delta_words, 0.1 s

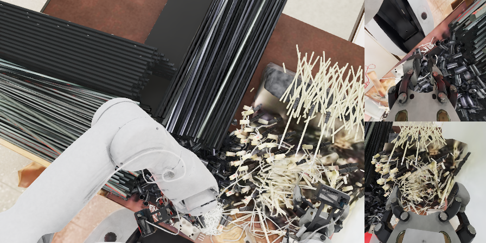R 358 968 42, 35 57 74, 91 -3 -41, 120. L -57 1136 7, -39 91 -17, -41 0 91, 17. Camera 1216, 0 97 24, 100 0 0

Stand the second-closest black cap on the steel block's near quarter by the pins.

L right 20 up 2 near 16 ccw 10 close 7
